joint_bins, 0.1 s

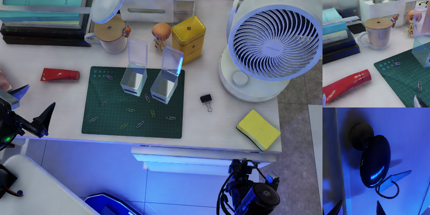R joints 4 125 39 46 -21 75, 410 -200 -60, 65 42 -63, -54 -32 -78, 31. L joints 1 2 0 -10 -3 2, 233 312 115, 97 6 -24, 5 -100 -2, 88. Camera 219 -117 735, 26 23 -94, 57 -82 -5

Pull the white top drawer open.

126 128 122 133 127 126 88 128 128 128 128 128 128 255
